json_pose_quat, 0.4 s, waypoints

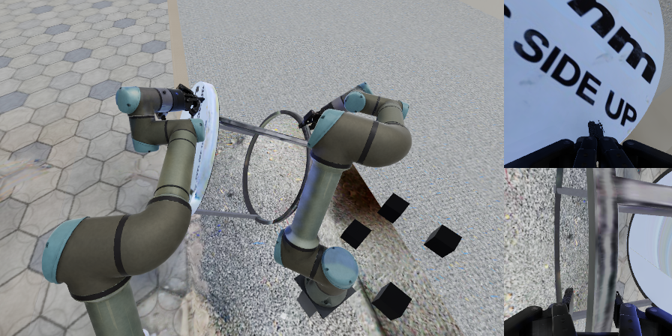R 565 -587 506, 43 59 -68, 21 67 71, 43. L 731 -164 731, 31 -82 -49, 87 4 49, 1. Camera -69 118 1321, 53 -34 -77, -54 -84 0
{"right": {"position": [0.565, -0.587, 0.506], "rotation": [0.164, 0.183, 0.898, 0.364], "gripper": 0.043}, "left": {"position": [0.731, -0.164, 0.731], "rotation": [0.481, 0.676, 0.537, -0.153], "gripper": 0.001}}

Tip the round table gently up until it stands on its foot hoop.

{"right": {"position": [0.559, -0.592, 0.500], "rotation": [0.164, 0.188, 0.897, 0.366], "gripper": 0.042}, "left": {"position": [0.730, -0.172, 0.730], "rotation": [0.481, 0.679, 0.533, -0.155], "gripper": 0.000}}
